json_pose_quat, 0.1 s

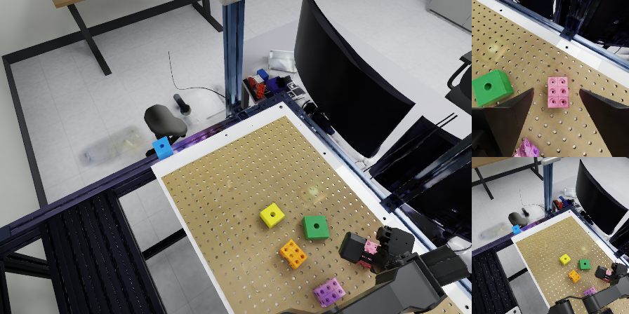R 525 -48 72, 45 28 -85, 53 -85 0, 74. Camera 163 33 754, 27 43 -86, 84 -54 0
{"arm": {"position": [0.525, -0.048, 0.072], "rotation": [0.077, -0.924, -0.265, -0.264], "gripper": 0.074}}

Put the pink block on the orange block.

{"arm": {"position": [0.527, -0.049, 0.061], "rotation": [0.067, -0.934, -0.267, -0.230]}}
